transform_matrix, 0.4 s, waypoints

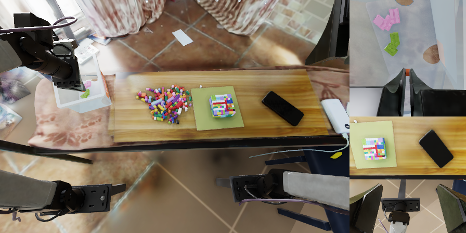R 273 -359 317, 49 -1 -87, -2 -100 0, 87. L 379 321 79, 37 -1 -93, 3 -100 3, 6. Camera 55 2 557, 37 -4 -93, -6 -100 3
right matrix: 0.873 -0.017 0.487 0.273 -0.016 -1.000 -0.007 -0.359 0.487 -0.001 -0.873 0.317; gripper: 0.087
left matrix: 0.927 0.032 0.374 0.379 0.039 -0.999 -0.012 0.321 0.374 0.026 -0.927 0.079; gripper: 0.006

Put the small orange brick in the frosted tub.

left matrix: 0.913 0.049 0.405 0.404 0.051 -0.999 0.006 0.323 0.405 0.015 -0.914 0.056; gripper: 0.000
